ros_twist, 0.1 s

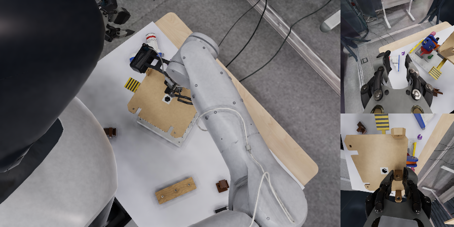R 358 48 246, -2 23 -97, 95 31 5, 24. L 373 270 248, 80 -38 -47, -43 -90 0, 36. Camera 142 -192 1115, 17 20 -96, 76 -65 0

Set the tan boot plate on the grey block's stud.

right_twist: {linear: {x: 0.002, y: -0.004, z: -0.016}, angular: {x: 0.00, y: 0.00, z: 0.00}}
right_gripper: {position: 0.000}
left_twist: {linear: {x: 0.000, y: 0.000, z: 0.000}, angular: {x: 0.00, y: 0.00, z: 0.00}}
left_gripper: {position: 0.036}
